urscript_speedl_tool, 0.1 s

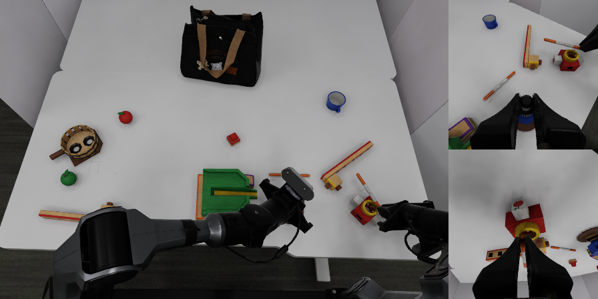R 411 772 210, -22 88 43, -93 -5 -37, 7. L 180 720 230, 57 67 47, 64 0 -77, 16. Camera 848, 0 90 45, 100 0 0

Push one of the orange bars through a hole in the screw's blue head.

speedl(in_tool([-0.066, 0.080, -0.006, -0.29, -0.08, -0.58]), a=5) # right
rq_move(255) # right
speedl(in_tool([0.000, 0.000, 0.000, 0.00, 0.00, 0.00]), a=5) # left
rq_move(255) # left
